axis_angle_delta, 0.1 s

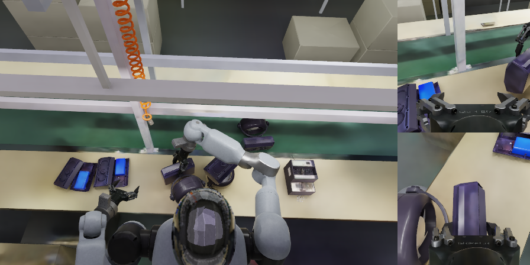R 401 129 127, -30 33 -90, 87 48 -11, 62. L 305 347 176, 79 -21 -58, -26 -96 -2, 102. Camera -86 19 1341, 51 0 -86, 3 -100 2

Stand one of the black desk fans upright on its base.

right position: -0.2 -2.0 -1.6; rotation: -0.72 0.22 -0.66 6.9; gripper: 2.2
